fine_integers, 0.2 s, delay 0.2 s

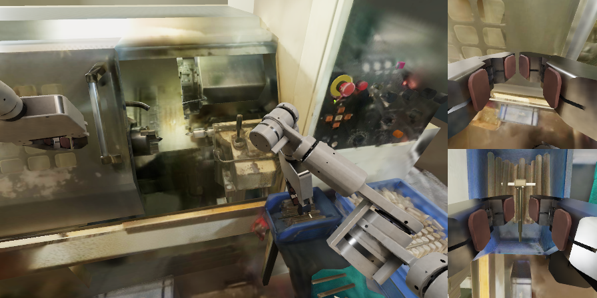R 588 -299 120, 6 -31 -95, -98 -18 -1, 32. L 560 441 441, 63 30 -72, 35 -93 -8, 20. Base. Camera 58 1 806, 80 0 -60, 0 -100 0
58787,-29907,12014,22417,-18713,3668,3231,56046,44143,44116,-26952,-4509,-10656,1983,0,0,0

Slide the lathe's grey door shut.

58017,-28759,13711,22386,-18720,3654,3203,56258,43254,44154,-26970,-4437,-10642,1961,0,0,-1
